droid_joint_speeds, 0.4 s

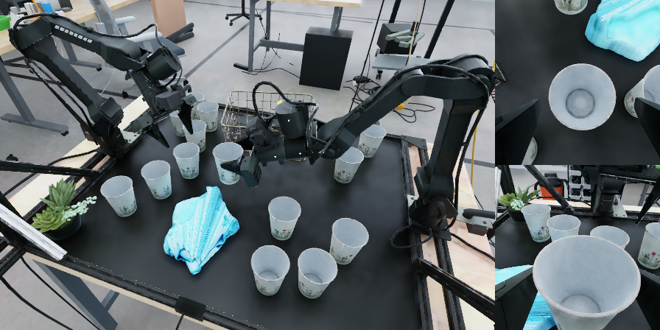R joints 7 102 47 35 0 0, -57 30 142, -11 94 -33, 99 12 1, 72. L joints 10 58 37 -37 18 25, -10 201 126, -23 -55 -80, -93 36 2, 80. Camera -550 -184 593, 70 24 -67, 32 -95 0

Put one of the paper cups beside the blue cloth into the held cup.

[0.00, 0.00, 0.00, 0.00, 0.00, 0.00, 0.13, 0.01, 0.12, -0.11, 0.23, 0.01, -0.01, 0.00]
